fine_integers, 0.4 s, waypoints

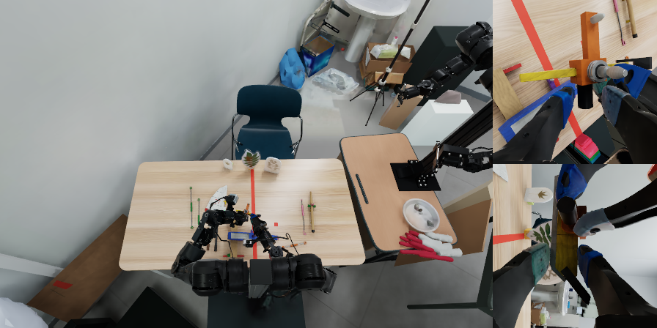R 278 -2 184, 88 47 -7, 6 4 100, 23. L 275 33 191, 24 -64 -73, -37 -75 54, 26. Camera -97 46 1329, 49 -3 -87, -4 -100 1
27849,-216,18395,9687,16188,15110,2339,27502,3251,19134,24104,-3665,4719,2552

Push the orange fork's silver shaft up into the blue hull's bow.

27277,-3287,18379,9023,16927,14794,0,26340,5251,21244,24015,-4780,4825,2602
